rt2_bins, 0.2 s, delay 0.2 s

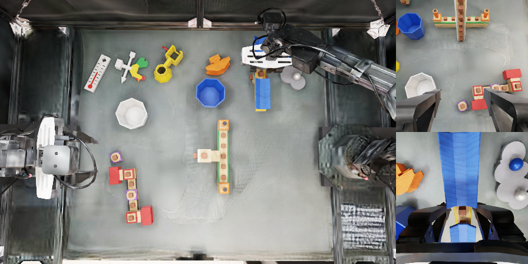R 258 -185 74, 2 1 -100, -2 -100 -1, 35. L -6 236 270, 0 -58 -82, -100 0 0, 55. Camera -8 10 864, 10 -1 -100, 1 -100 1

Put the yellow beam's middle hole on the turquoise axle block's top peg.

0 128 128 124 128 128 128 183 128 128 128 128 128 128 24
